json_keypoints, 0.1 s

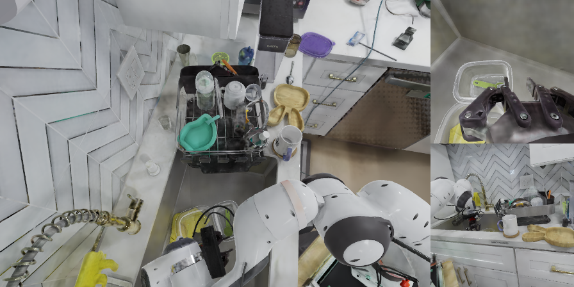R 367 370 -121, -22 -70 -68, -91 40 -12, 40. Camera 379 423 765, 35 -29 -89, -65 -76 0
{"arm": {"points": [393.7, 453.7, -40.0, 394.1, 357.6, -117.8, 339.9, 381.5, -124.7]}}

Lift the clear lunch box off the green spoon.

{"arm": {"points": [399.6, 461.2, -43.3, 402.4, 365.2, -121.3, 347.8, 388.6, -129.0]}}
